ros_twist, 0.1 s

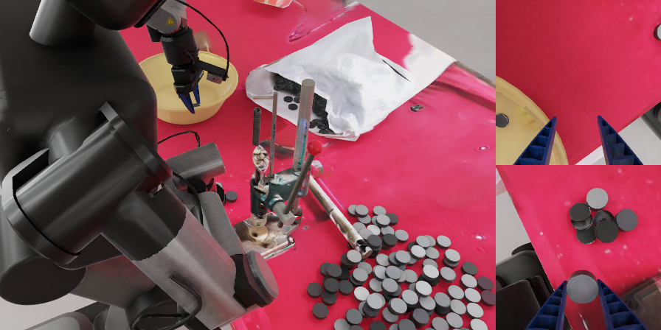R 192 70 66, 16 37 -92, 91 -41 0, 33. L 299 378 158, 13 -10 -99, -65 -76 -1, 44. Camera 5 -554 863, 32 63 -70, 89 -45 0

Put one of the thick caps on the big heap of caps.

right_twist: {linear: {x: -0.015, y: -0.228, z: 0.010}, angular: {x: 0.13, y: -0.02, z: 0.20}}
right_gripper: {position: 0.022}
left_twist: {linear: {x: 0.000, y: 0.000, z: 0.000}, angular: {x: 0.00, y: 0.00, z: 0.00}}
left_gripper: {position: 0.044}
